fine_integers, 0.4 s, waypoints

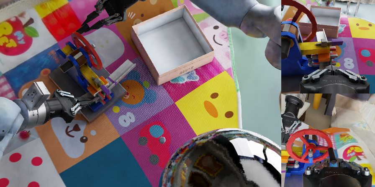R 634 -3 189, 3 87 -50, 94 14 30, 19. L 458 64 100, 15 -69 -70, -98 -21 -1, 3. Camera 33 93 1113, 35 -15 -92, -40 -92 0
63373,-255,18945,-13593,-18815,-11113,1864,45751,6429,10003,19604,-15938,8215,292

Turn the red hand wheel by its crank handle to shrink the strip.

63373,-255,16945,-13606,-18840,-11049,0,45705,6564,9876,19537,-15978,8115,0
